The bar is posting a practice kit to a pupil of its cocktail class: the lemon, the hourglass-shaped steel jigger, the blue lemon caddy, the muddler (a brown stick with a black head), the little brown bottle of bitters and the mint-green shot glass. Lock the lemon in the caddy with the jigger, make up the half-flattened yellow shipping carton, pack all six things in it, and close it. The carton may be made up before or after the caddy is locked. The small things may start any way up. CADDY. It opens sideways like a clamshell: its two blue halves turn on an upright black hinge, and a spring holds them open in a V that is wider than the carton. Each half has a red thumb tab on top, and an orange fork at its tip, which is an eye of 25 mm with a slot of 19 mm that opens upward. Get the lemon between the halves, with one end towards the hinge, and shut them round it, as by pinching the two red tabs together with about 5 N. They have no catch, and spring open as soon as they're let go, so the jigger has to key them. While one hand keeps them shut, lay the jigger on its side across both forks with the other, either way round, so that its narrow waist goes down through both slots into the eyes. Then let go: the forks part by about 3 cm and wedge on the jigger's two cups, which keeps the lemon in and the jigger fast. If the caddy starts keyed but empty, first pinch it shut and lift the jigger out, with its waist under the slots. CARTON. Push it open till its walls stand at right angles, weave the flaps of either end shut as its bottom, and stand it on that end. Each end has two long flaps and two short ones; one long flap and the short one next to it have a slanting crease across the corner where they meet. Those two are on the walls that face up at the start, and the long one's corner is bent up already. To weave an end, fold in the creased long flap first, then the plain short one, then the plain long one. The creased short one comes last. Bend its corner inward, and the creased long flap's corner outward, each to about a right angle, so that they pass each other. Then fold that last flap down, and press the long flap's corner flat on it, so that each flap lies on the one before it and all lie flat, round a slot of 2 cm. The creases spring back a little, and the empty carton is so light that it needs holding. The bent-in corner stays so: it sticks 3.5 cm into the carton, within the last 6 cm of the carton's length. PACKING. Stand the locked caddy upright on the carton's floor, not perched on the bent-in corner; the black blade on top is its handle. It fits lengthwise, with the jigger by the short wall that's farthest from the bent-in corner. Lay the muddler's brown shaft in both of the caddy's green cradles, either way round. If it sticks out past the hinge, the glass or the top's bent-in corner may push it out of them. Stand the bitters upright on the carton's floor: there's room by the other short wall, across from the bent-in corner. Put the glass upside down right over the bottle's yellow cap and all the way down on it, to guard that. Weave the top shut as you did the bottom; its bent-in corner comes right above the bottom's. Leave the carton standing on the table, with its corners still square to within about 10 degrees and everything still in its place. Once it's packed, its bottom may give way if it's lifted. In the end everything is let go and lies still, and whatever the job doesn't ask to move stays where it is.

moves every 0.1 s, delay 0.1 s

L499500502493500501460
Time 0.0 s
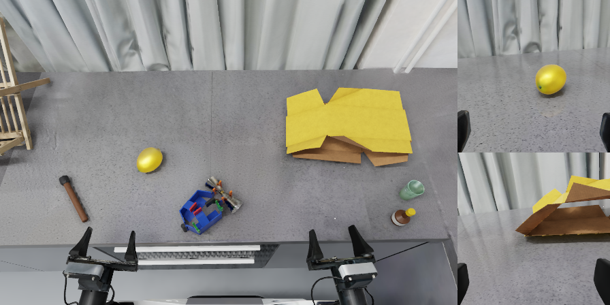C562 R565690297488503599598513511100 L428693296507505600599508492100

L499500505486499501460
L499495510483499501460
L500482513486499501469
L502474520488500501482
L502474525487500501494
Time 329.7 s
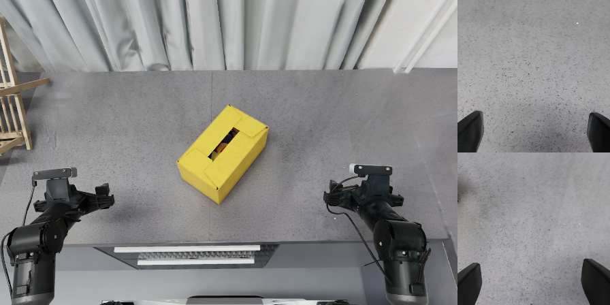C562 R574671319502571571600502495079 L418673316494572569600500508079

R513511501496503498500 L493494510503499503500
R509512502496501498500 L493494510503499503500
R508512502496501497500 L493494510503499503500
R507512503496500497500 L494494510503499503500
R507511503496501497500 L494494510503499503500
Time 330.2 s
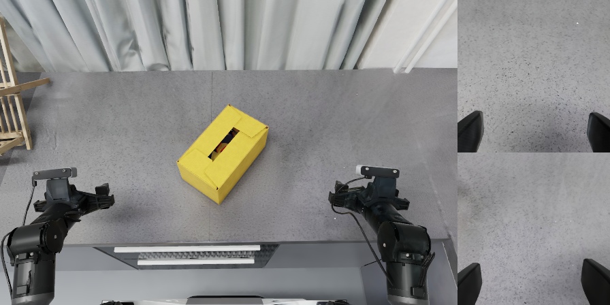C562 R576671318504571571600502492079 L418673317494572569600500508079

R507510504496501497500 L494494509503499503500
R507510503496501497500 L494494508504499503500
R506510504496500497500 L494494508504499503500
R506510504496500497500 L495495507503499503500
R506510504496500497500 L496497505
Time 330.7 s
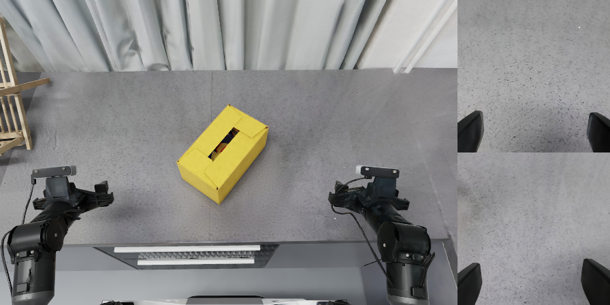C562 R576671318504571571600502492079 L417672318493571570600501509079

R507510504496501497500 L497497504
R507510503496501497500 L498497504
R506510504496501498500 L498497505
R506510504496500497500 L498497505
R507510503496500497500 L498497505
R507510504496500497500 L498497504
R507511504496501497500 L498497504
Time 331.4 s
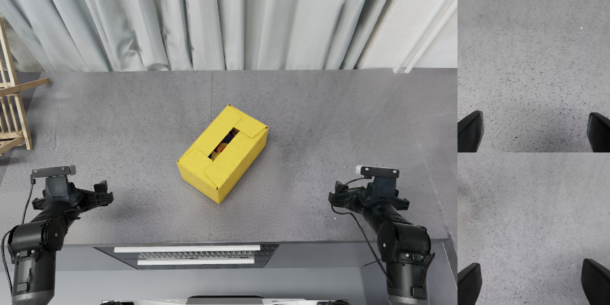C562 R576671318504571571600502492079 L416672318492571570600502509079

R507511503496501497500 L498497504
R507510504496501497500 L498497504
R506510504496501498500 L498497504
R506510504496500497500 L499498504
R507510504496500497500 L499498503
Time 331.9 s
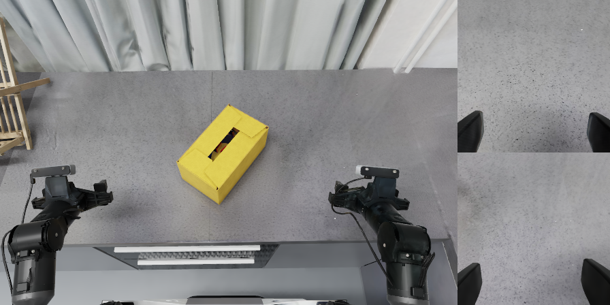C562 R576671318504571571600502492079 L416672318492570570600502509079

R507510504496501497500 L499499502
R507510503496501497500
R507510503496501497500
R506510504496500497500
R506510504496500497500
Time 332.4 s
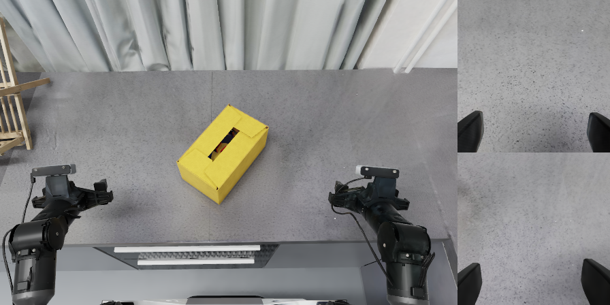C562 R576671318504571571600502492079 L416672319491570571600503509079

R507510504496501497500
R507510504496501498500
R506510504496501498500
R506510504496500497500
R507511503496501497500
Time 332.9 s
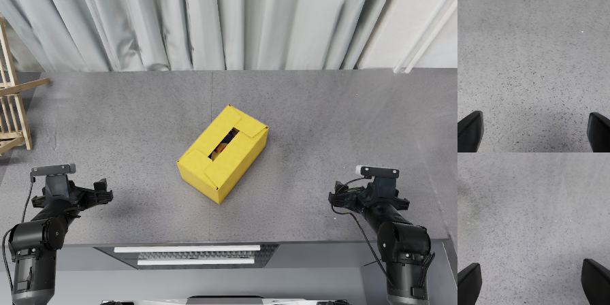C562 R576671318504571571600502492079 L416672319491570571600503509079

R507510504496501497500
R507510504496501498500
R507510504496500497500
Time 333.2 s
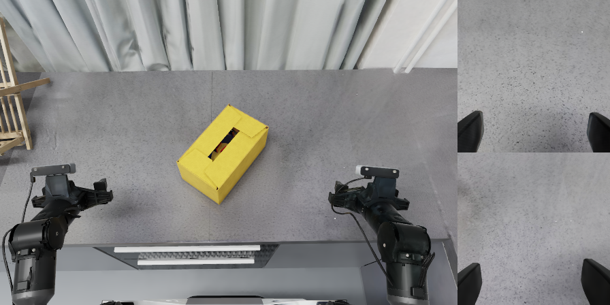C562 R576671318504571571600502492079 L416672319491570571600503509079

done
